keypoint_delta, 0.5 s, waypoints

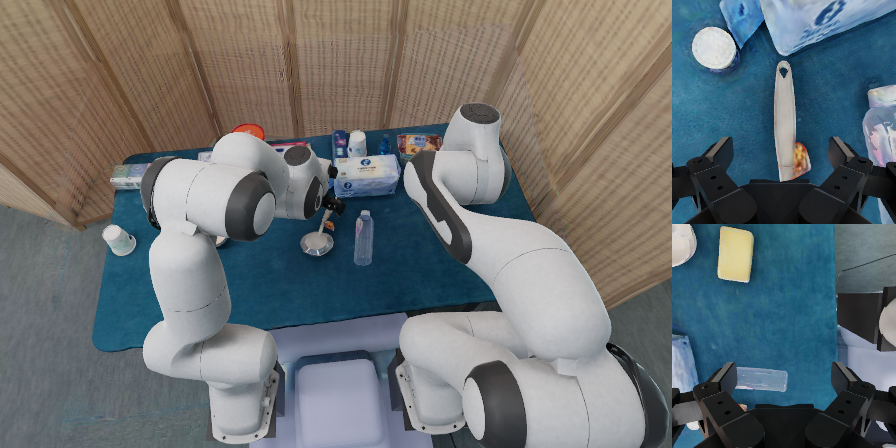R 251 845 521, -1 100 -1, 2 -1 -100, 85. L -33 1092 674, 19 98 12, 93 -14 -33, 85. Camera 1154, 0 87 50, 100 0 0

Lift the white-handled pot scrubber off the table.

L504515504495500502504499499
